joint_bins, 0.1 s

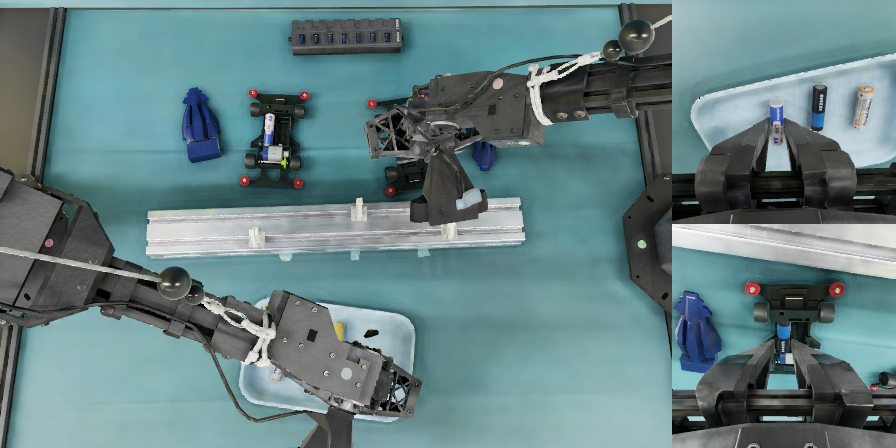R joints -16 17 21 -14 49 -106, 146 -101 41, 21 1 -98, -17 98 -3, 16. L joints -19 38 -14 0 68 89, -164 -5 27, 1 3 -100, 32 95 3, 11. Camera -180 9 792, 27 0 -96, 0 -100 0

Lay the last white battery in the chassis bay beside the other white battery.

129 122 123 131 139 128 62 130 121 129 126 135 128 0
